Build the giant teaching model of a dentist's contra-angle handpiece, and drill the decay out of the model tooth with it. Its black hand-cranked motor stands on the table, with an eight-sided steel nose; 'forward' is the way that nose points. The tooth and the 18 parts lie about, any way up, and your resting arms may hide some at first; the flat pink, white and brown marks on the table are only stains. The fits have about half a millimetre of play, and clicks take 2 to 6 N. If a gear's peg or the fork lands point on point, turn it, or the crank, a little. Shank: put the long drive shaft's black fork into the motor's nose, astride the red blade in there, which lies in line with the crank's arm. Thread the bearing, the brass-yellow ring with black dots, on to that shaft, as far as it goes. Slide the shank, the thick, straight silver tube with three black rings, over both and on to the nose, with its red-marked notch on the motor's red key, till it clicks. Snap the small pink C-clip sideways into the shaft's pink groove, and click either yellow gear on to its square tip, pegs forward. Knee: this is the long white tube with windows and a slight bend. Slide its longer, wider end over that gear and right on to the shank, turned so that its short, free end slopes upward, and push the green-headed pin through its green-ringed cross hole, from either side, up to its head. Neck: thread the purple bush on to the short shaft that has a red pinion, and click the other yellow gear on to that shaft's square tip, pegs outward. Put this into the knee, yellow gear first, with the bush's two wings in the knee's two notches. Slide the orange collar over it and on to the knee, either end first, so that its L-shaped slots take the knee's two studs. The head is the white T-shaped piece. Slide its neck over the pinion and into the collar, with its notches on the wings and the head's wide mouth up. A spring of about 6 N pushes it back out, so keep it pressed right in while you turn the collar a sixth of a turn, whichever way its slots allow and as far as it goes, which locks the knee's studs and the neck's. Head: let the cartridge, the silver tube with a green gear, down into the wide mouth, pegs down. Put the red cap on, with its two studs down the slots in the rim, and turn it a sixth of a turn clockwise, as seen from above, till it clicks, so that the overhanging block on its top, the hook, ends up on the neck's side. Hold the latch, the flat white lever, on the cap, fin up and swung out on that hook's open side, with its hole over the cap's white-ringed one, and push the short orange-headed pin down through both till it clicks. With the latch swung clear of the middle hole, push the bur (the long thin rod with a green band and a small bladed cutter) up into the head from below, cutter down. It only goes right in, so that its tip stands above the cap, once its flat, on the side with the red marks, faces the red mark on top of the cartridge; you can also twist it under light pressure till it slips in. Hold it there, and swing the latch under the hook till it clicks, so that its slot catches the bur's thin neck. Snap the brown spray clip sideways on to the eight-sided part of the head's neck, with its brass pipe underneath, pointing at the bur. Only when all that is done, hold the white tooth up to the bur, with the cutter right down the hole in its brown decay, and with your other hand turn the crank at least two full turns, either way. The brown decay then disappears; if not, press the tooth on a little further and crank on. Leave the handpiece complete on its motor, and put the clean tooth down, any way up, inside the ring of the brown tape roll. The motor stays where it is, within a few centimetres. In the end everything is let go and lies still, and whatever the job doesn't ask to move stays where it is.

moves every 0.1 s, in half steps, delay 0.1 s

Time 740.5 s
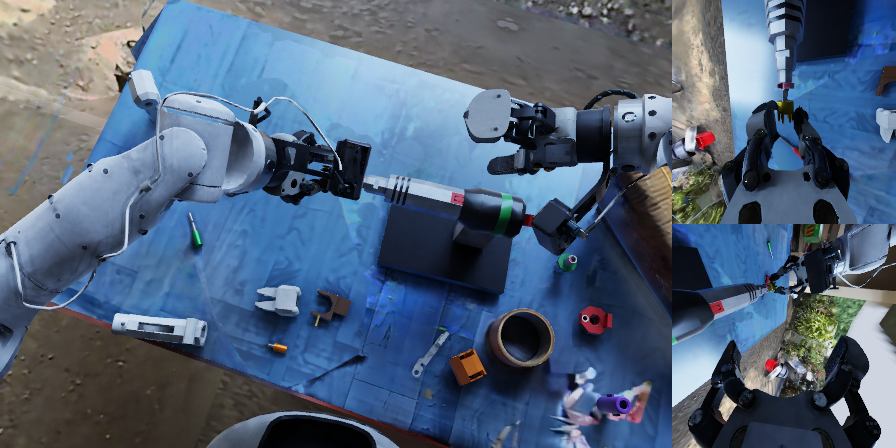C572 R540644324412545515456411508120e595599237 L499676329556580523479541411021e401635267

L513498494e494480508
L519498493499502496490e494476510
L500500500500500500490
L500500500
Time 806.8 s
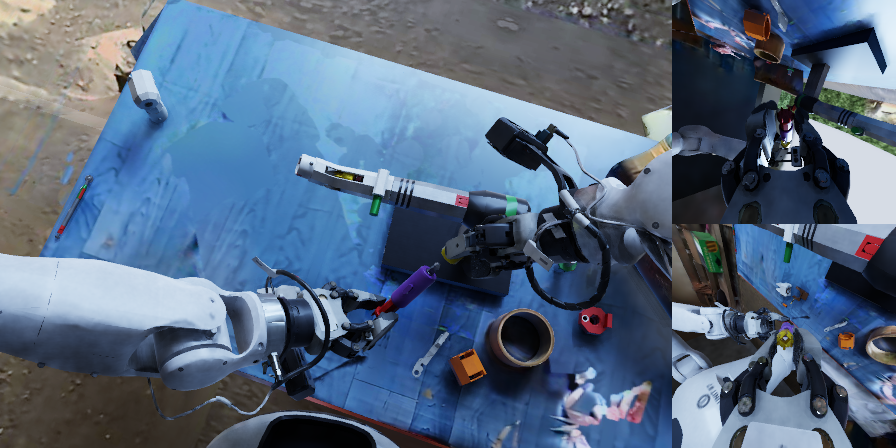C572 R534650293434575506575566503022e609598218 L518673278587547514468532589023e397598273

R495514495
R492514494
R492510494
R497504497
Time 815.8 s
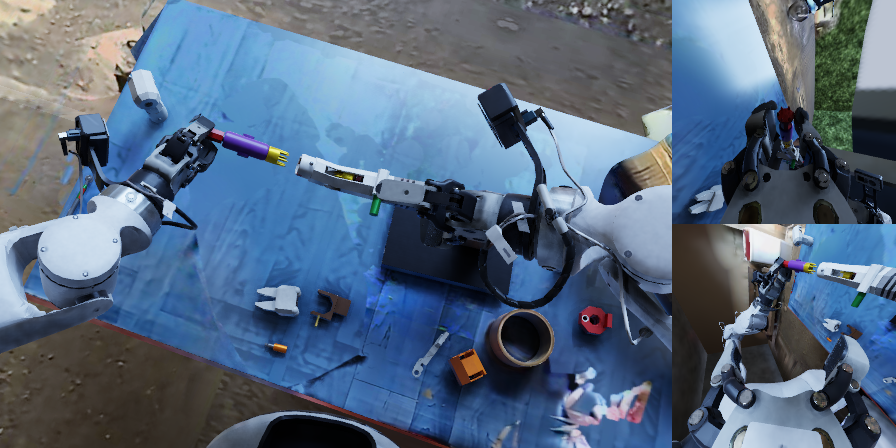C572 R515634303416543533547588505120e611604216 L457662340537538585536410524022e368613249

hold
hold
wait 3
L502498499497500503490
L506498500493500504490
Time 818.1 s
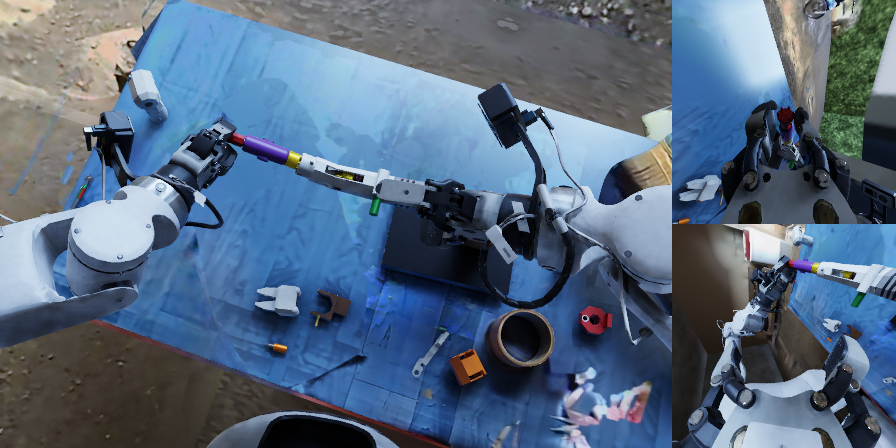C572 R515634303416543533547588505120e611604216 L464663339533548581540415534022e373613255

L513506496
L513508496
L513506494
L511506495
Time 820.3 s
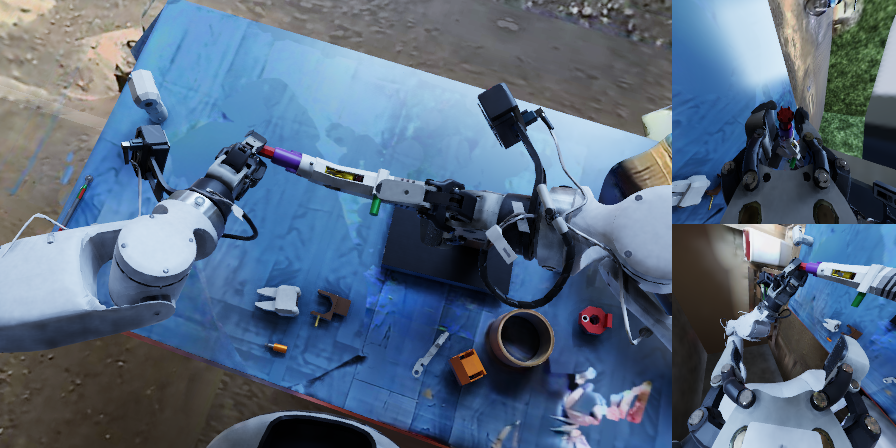C572 R515634303416543533547588505120e611604216 L474667336533548581540415535033e379618260

hold
hold
hold
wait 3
R507516490500498494460 L498496492
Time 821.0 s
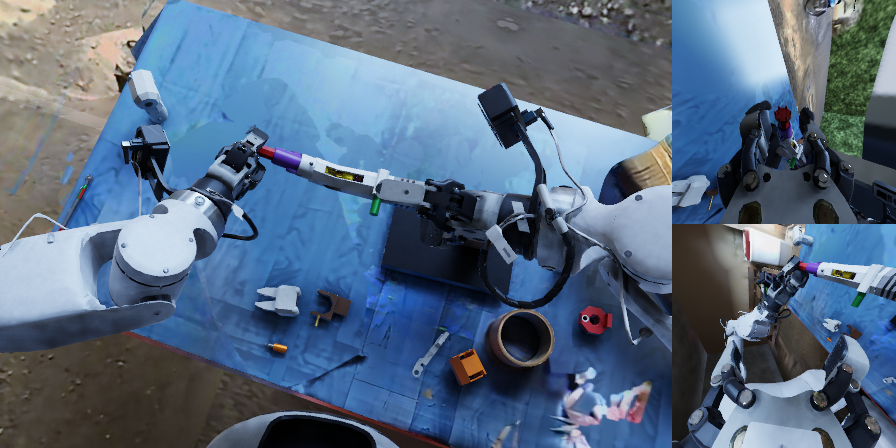C572 R515634303416543533547588505120e611604215 L474667336533548581540415535037e379618260

R515534481499496488460 L494492487
R530566460497488474460 L488480466501502502500
R543588446496484464468 L482468451501502504500
R548594441494482458479 L486458452514510519540
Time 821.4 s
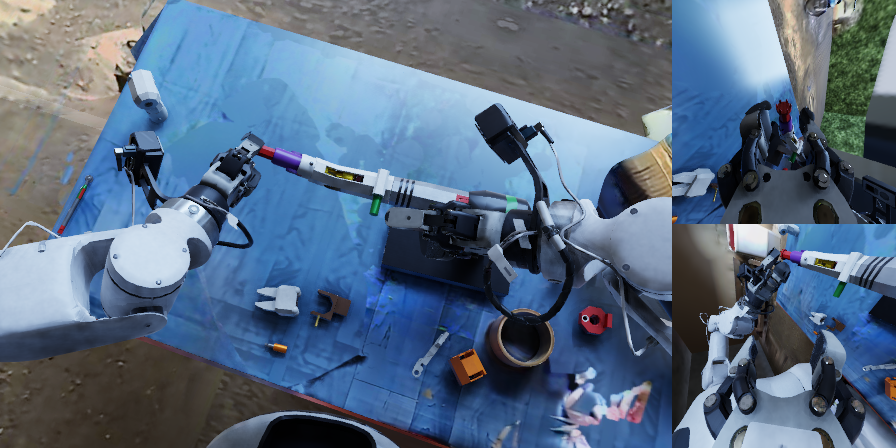C572 R521646297422557527561579509066e612603213 L471663331533549581541416534037e376617258

R548594441493480454491 L492456458524518533540
R546590441494478450500 L484462471530524546540
R546588441494476448500 L472466483534526553540
R542588442493476446500 L452472491536526554540e461476457
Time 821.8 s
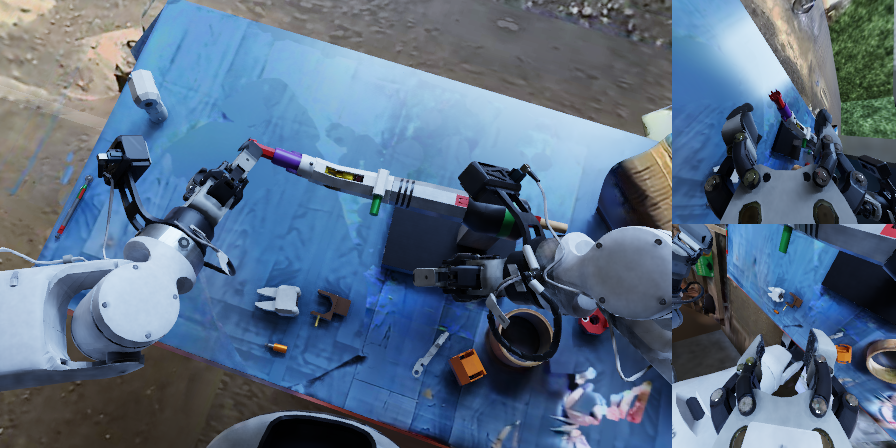C572 R531665285444582514583554517057e611601213 L468655325532540586569429508093e371612252

R544588444495476445500 L440476494534528555528e452474441
R543590440494476448500 L418480498532524553512
R545590438492476450500 L407478501534522553500
R547594437493478454500 L391478504531520550500
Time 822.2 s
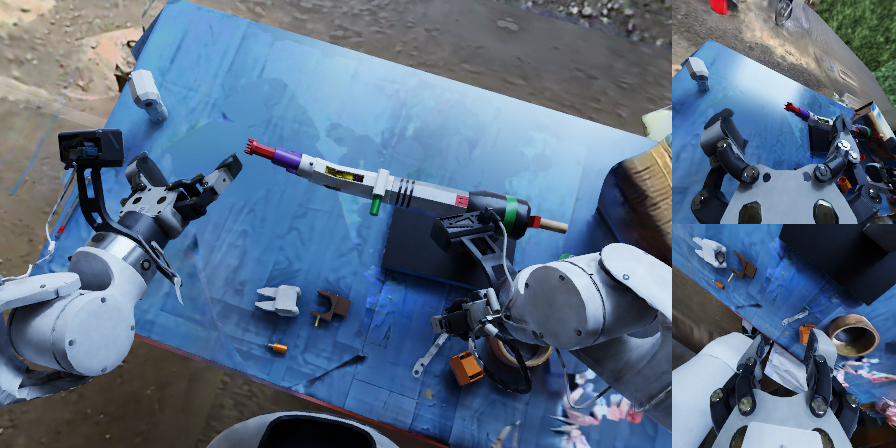C572 R541683275477597504593520529057e609599218 L454649325536530588590463476119e362606238

R547594437494480458500 L381480506527520544500
R535574447494486473500 L370478512523514537500
R522554459495492483500 L361482514519510532500
R513526480498496492500 L389484513514506521500
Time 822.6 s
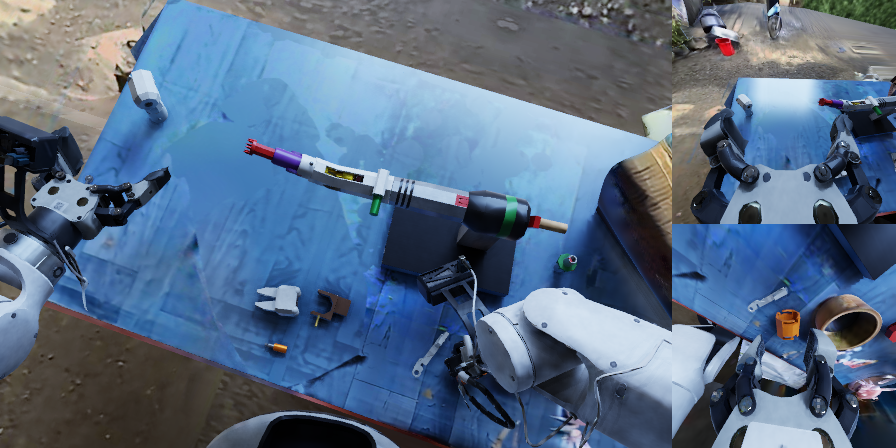C572 R549698266499600501593501538057e606599222 L432645326542525587591495458119e355603218

R503510489 L416488511510500512500
L462494505504500505500
L482500503
hold
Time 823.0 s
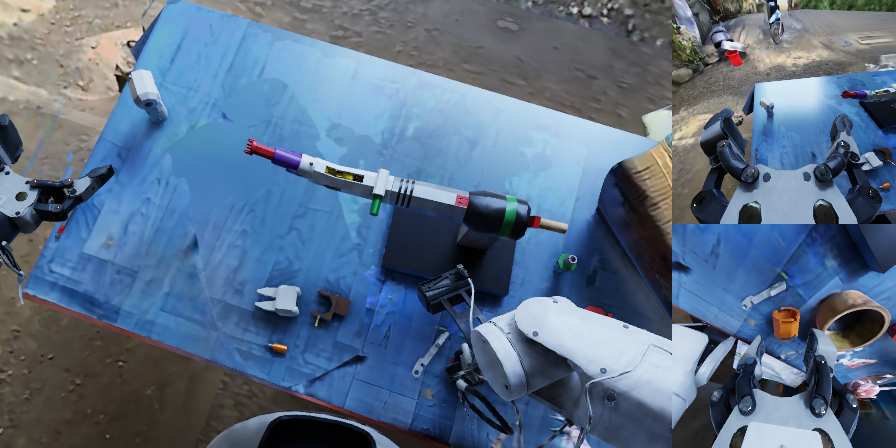C572 R549699264499600500592501539057e606599223 L421643327541524588591501458119e354602209

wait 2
R501510498
R501518498
R503532495499500498500
R503542495497498497500
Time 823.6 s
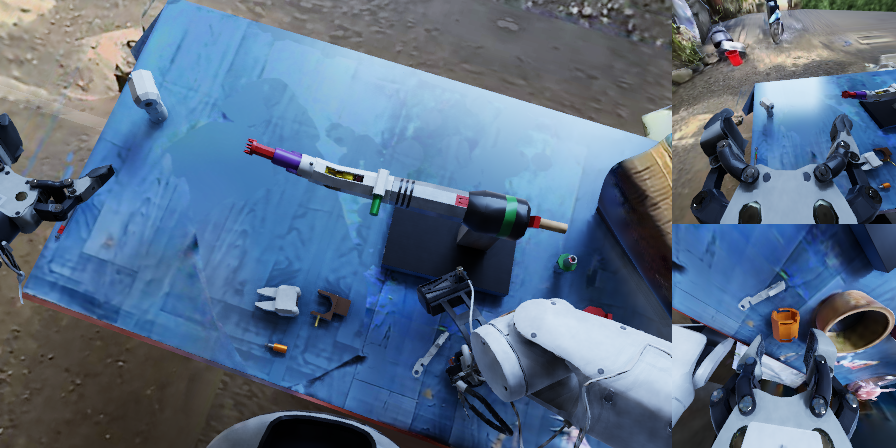C572 R550702264500600501592500539057e606601224 L421643327541524588591501458119e354602209

R503544495
R501538498
R501526498
R499518498
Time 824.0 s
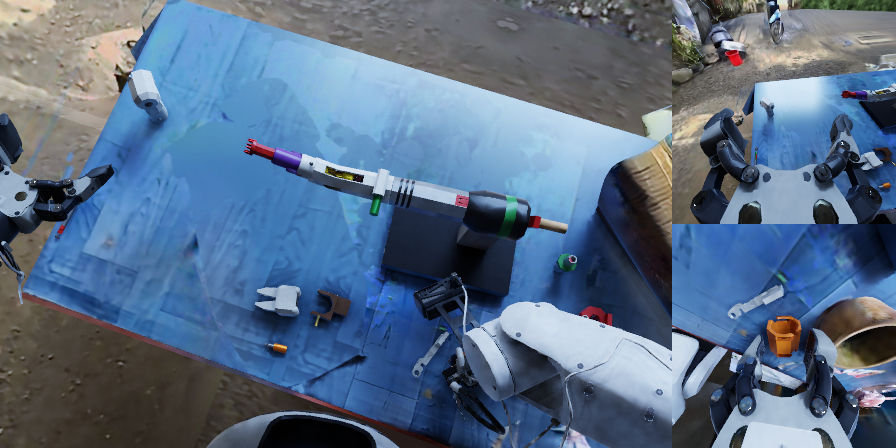C572 R550709263501600499592500540057e605603226 L421643327540524588591501458119e354602209

R500510500
R500504500
R500502500500500500460
R500502500502500499460
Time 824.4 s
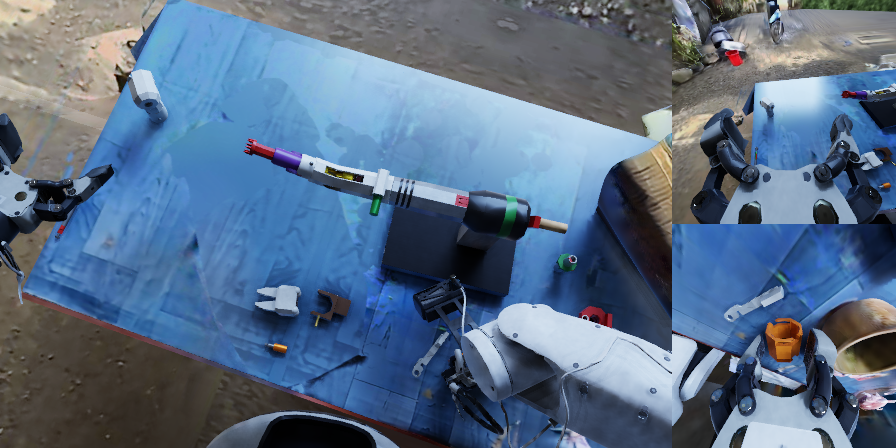C572 R550710263501600499592500540045e604604227 L421643327540524588591501458119e354602209

R500502500502500499460
R498502501500500500460
R498502501500500500460
R500502500500500500460
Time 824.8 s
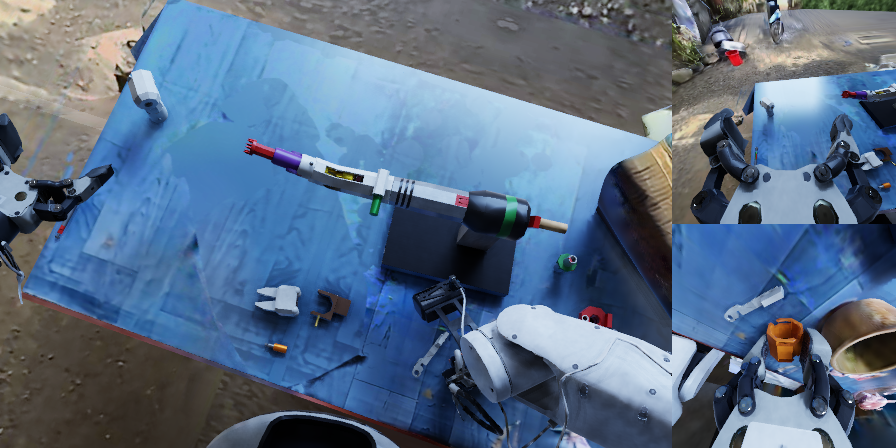C572 R550710263501600499592499540044e604604226 L421643327540524588591501458119e354602208

R500502500
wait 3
R500490500 L480500504
R498478501 L460500507
R487446506502498499490 L418500517
R476420511506498498490 L391498520
R453400526512494499490 L400498520
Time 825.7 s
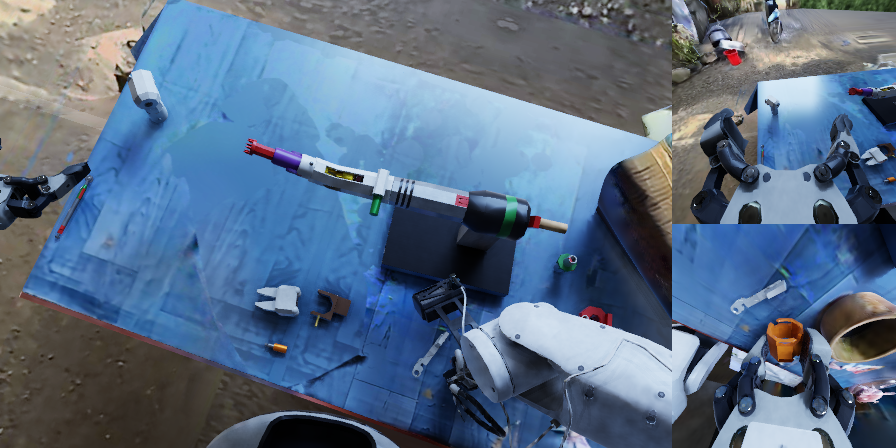C572 R549702263502600500591498541044e604600227 L408644330542524588590500457119e354601205

R436392532514490498490 L430498516
R421396543515486496490 L469500507
R414404549515484496490 L487500504
R408414557517484495490
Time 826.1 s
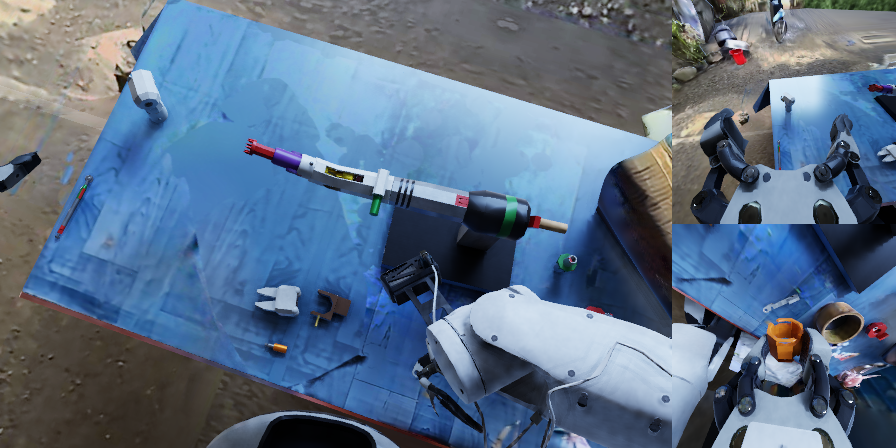C572 R534682270505600509588492548044e597591232 L399644332540524588591501458119e354601203

R408420563519486495490
R403430567519484495490
R402438571519484495490
R400446574519484495490e401456538
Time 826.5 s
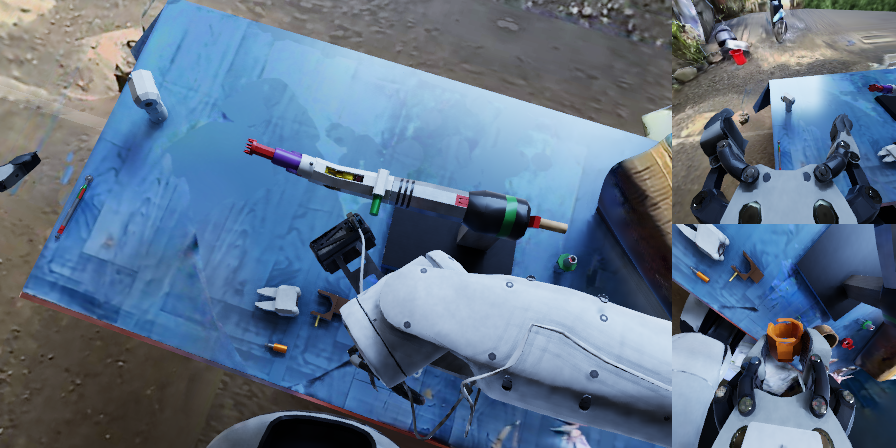C572 R516669283507597522582482555044e581583242 L399643332540524588591501458119e354601203

R399450576521482494490e397460531
R400456580523482493490
R398462581521482494490
R399468583521482494490
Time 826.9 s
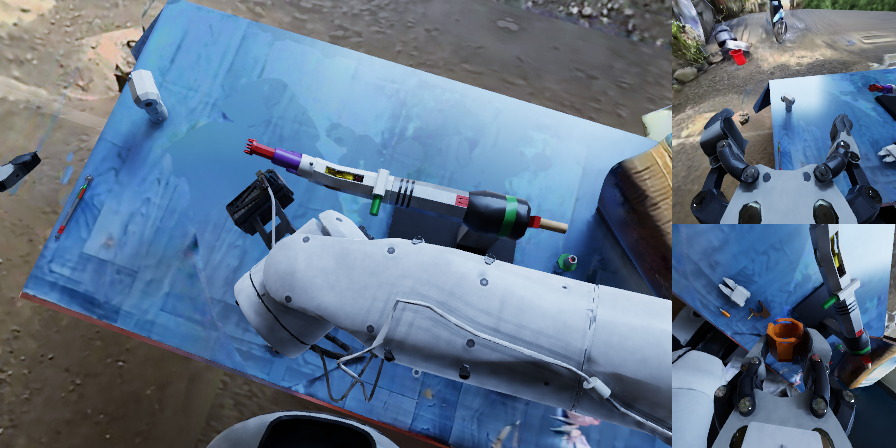C572 R496660299507593536573470561044e561578248 L399643332540524588591501458119e354601203

R399472583523482493490
R399480585523482493490
R402488586523480492490
R407496589524480491490
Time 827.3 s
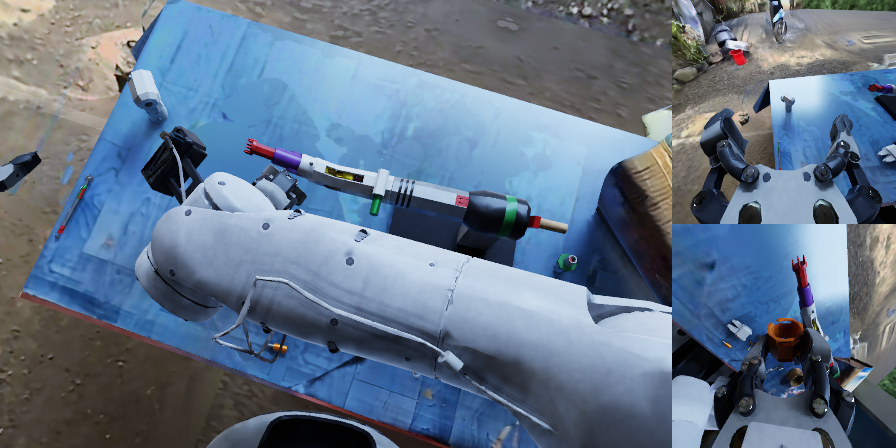C572 R476656317506585552562456565044e541581251 L399643332540524588591501458119e354601203

R408502588524480491490
R423518588528476490490
R438530588533474491490e443572506
R483544559526478490490e492560515
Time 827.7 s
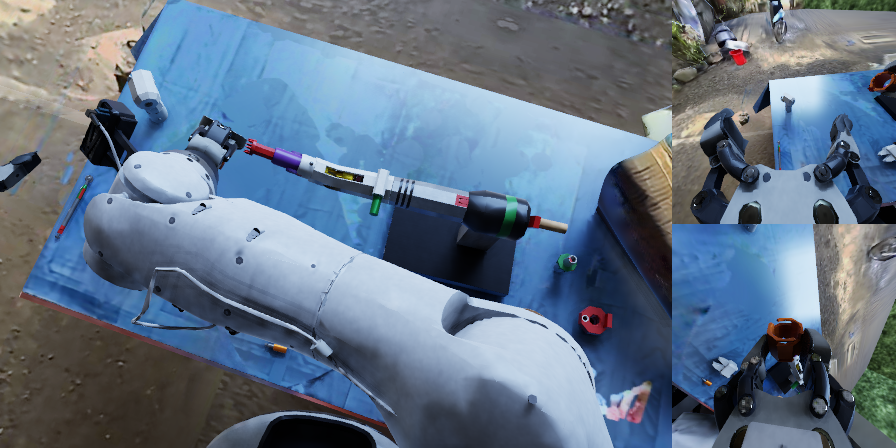C572 R460657335501571570546437563044e527589251 L399643332540524588591501458119e354601203

R515554531517484493490
R527538509507492496490
R524520497
R510506497e521508507
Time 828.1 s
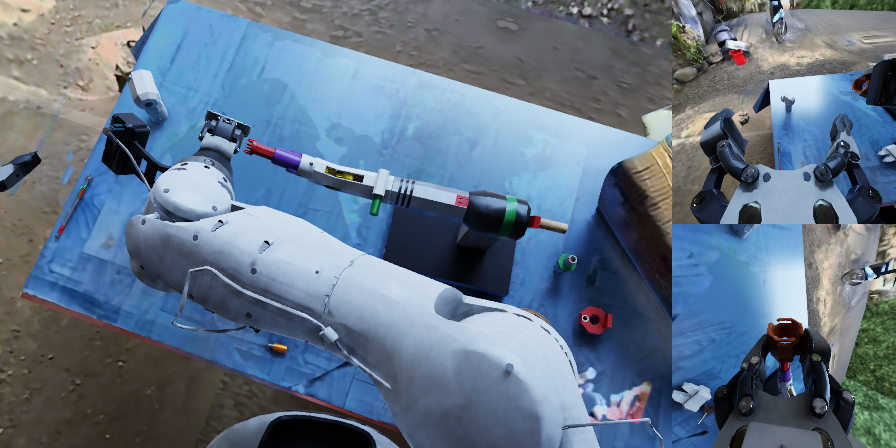C572 R463665339497566575540432561044e528595254 L399643332540524588591501458119e354601203

Re512510505
R497502497
hold
hold
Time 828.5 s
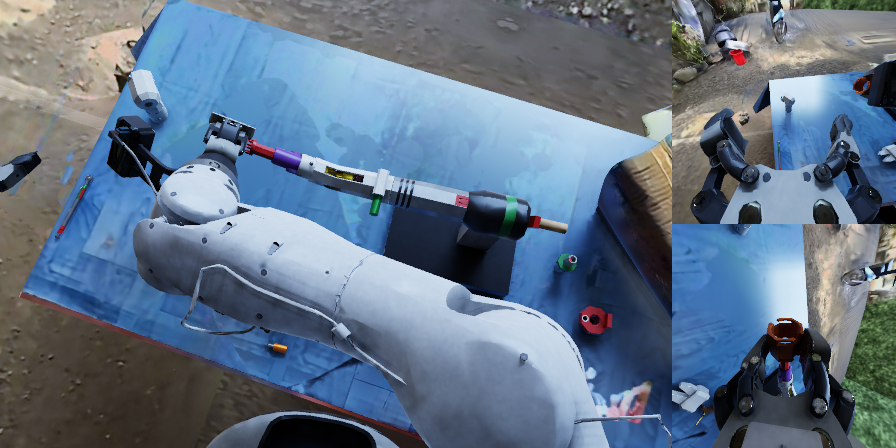C572 R464665339497566575540432561044e530596254 L399643332540524588591501458119e354601203

hold
R504500499502500499490
R510504497
R525510493501502498490
R537512492
R545514491e548506509
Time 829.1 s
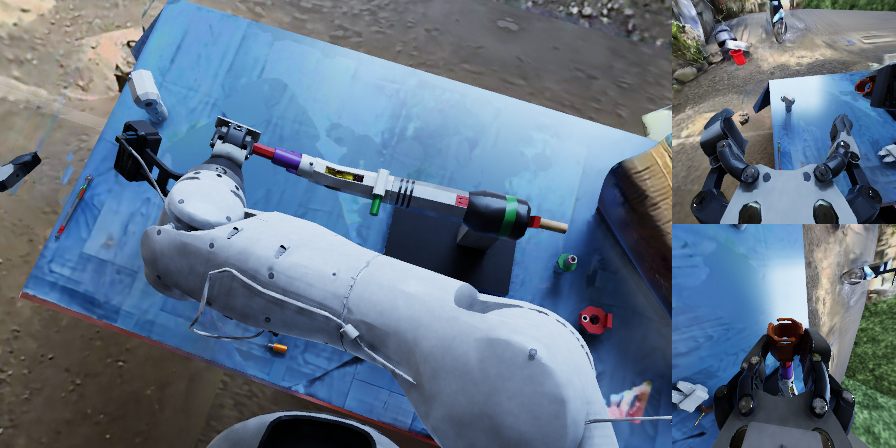C572 R468667337499565576540431560044e533596255 L399643332540524588591501458119e354601203

R547514489e553510510
R546518485
R543518484
R535512490
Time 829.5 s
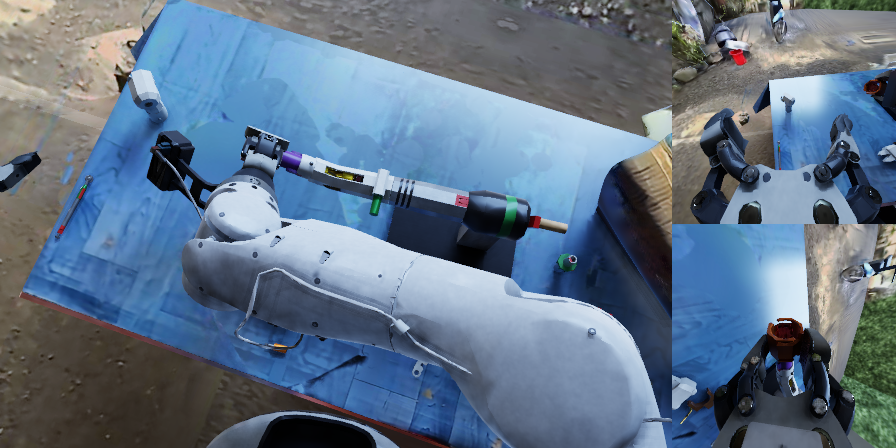C572 R477669335499565576540431560044e542596256 L399643332540524588591501458119e354601203

R529508492
R513504496
R506502500
hold
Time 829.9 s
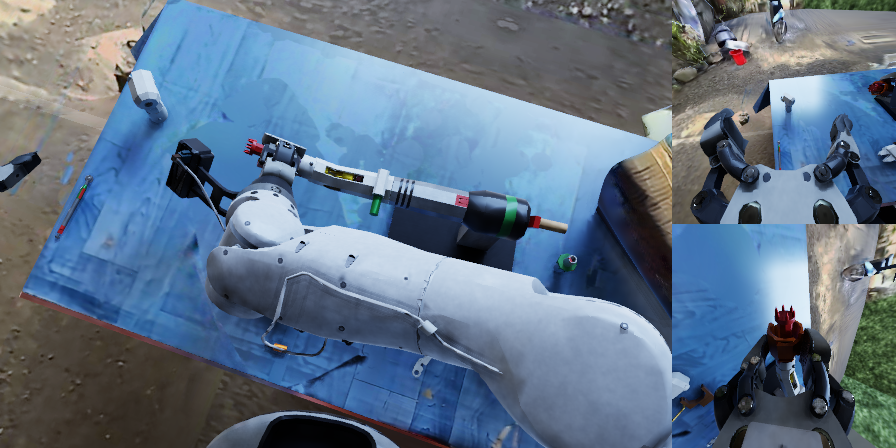C572 R480671334499565576539431560044e546596256 L399643332540524588591501458119e354601203

hold
R506502500
R512506499499500498490
R510506499
R510504499
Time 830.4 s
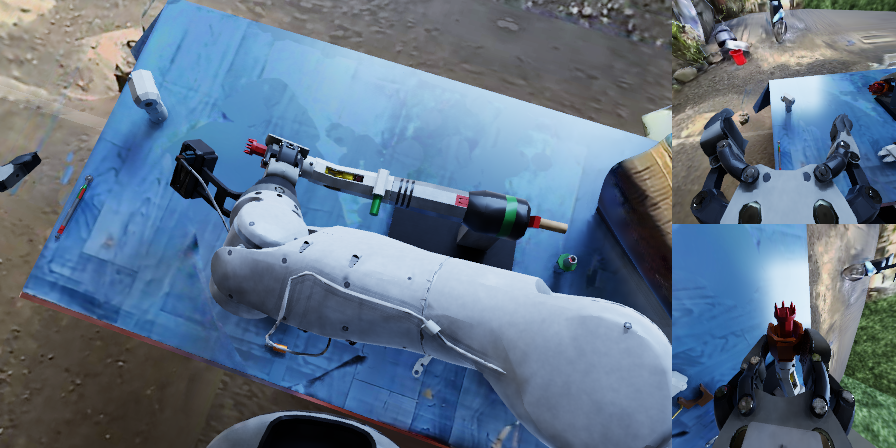C572 R482671334499565576539431560044e547596256 L399643332540524588591501458119e354601203

R512504497
R513504496
R512502497
R514502498
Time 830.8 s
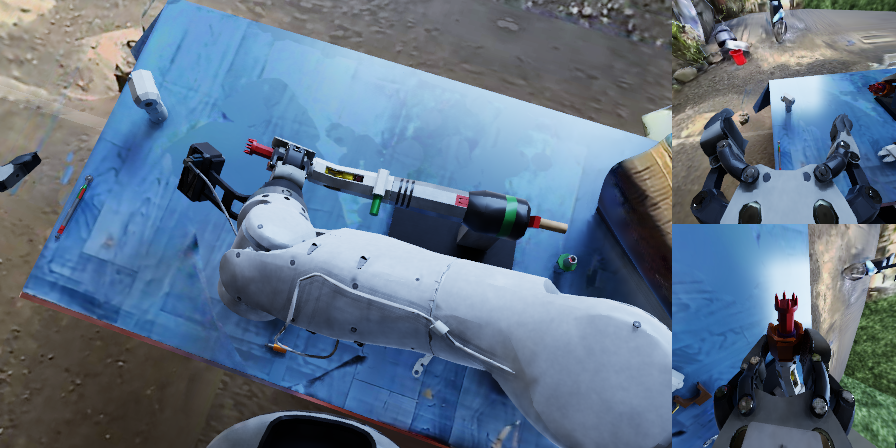C572 R484672334499566576539431561044e548596256 L399643332540524588591501458119e354601203

R514502498
R513504496
R513504496
R512504497
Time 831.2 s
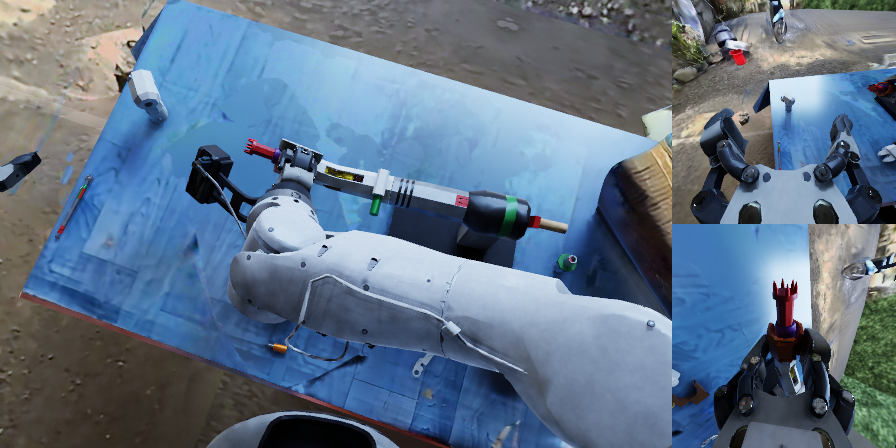C572 R486673333499565576539431560044e550595256 L399643332540524588591501458119e354601203

R513504496
R515504496
R518506497
R510504499
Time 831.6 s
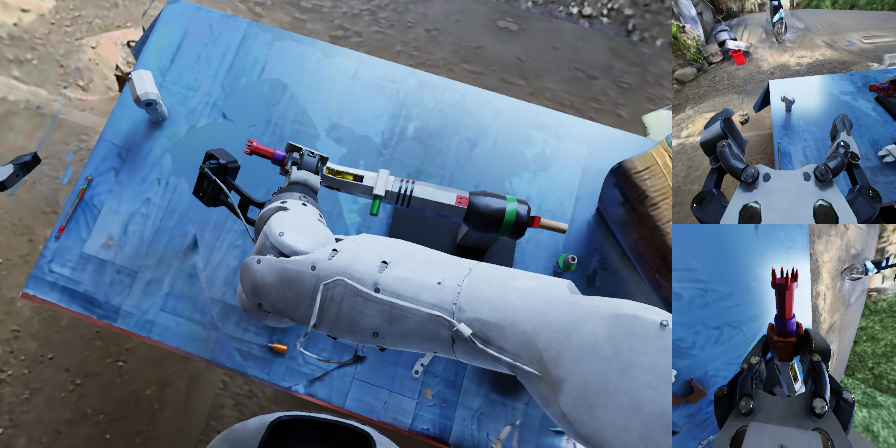C572 R488673332498565576539430561044e552595256 L399643332540524588591501458119e354601203

R510504499
R510504499
R510504499
R511504501
R511504501
R510504499
R510504499
R511504501499504498516
R511504501499504498516
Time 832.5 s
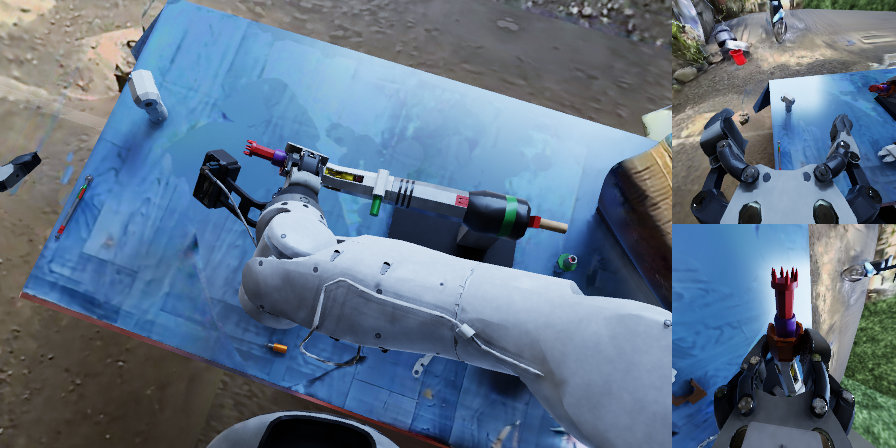C572 R488673332498565576539430560045e553595256 L399643332540524588591501458119e354601203

R510504499499502498514
hold
hold
hold
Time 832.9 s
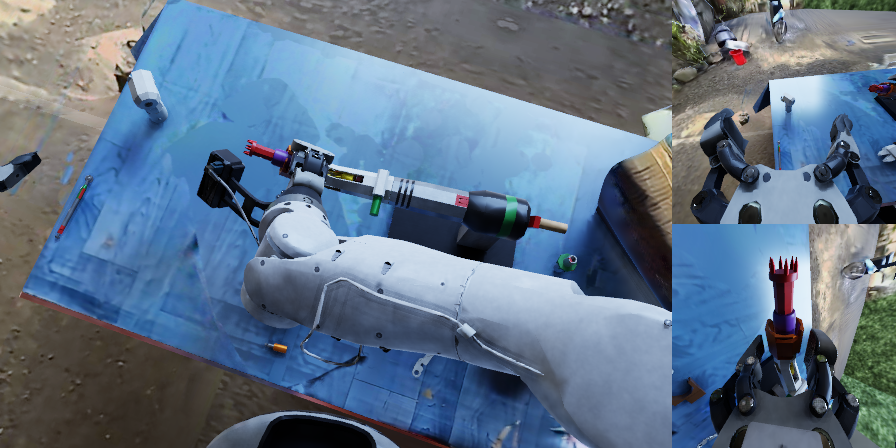C572 R489674332500565576539430560058e553595255 L399643332540524588591501458119e354601204

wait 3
R498494494 L507512510498496501460
R494488487 L515524523494492500460
R493470467499498502500 L531548543485482500460
R490452451499494504500 L540566559477472500477
